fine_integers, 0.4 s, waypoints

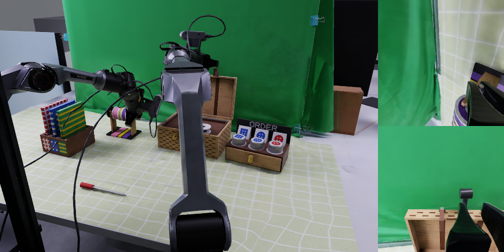R 627 -110 279, 96 -7 -28, -7 -100 -1, 25. L 547 114 86, 66 23 -72, -74 2 -67, 9. Camera -370 -413 490, 87 31 -39, 34 -94 0
62700,-10993,27883,24807,-1019,18654,2544,54723,11432,8613,-17753,16545,-4587,889

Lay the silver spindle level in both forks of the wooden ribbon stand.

62869,-10805,27684,24764,-827,18668,2624,54685,11364,8820,-17769,16531,-4614,0
